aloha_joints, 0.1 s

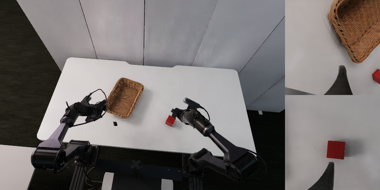R joints 35 62 -38 -19 51 66, 218 -230 192, 39 1 -92, -35 -92 -16, 82. L joints 2 59 -28 -34 43 -20, 213 228 183, 37 -37 -85, 56 -64 53, 59. Camera -193 -22 1116, 50 3 -87, 9 -100 1
[0.027, 1.037, -0.483, -0.590, 0.753, -0.344, 0.59, 0.613, 1.081, -0.655, -0.338, 0.885, 1.156, 0.83]

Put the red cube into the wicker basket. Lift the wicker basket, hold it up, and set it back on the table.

[0.025, 1.215, -0.503, -0.705, 0.686, -0.400, 0.58, 0.687, 1.272, -0.688, -0.405, 0.836, 1.326, 0.82]
